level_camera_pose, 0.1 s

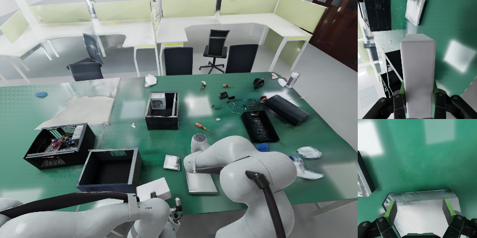R 100 1029 508, 1 100 0, 100 -1 -5, 88. L -149 892 269, -29 60 74, 20 80 -57, 46. Camera 1095, -2 73 69, 100 2 0
R525757377501600500600499495088 L463723317471560574520580443046

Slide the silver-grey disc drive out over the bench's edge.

R529758380500600499600500499088 L463709323468570564532572438007
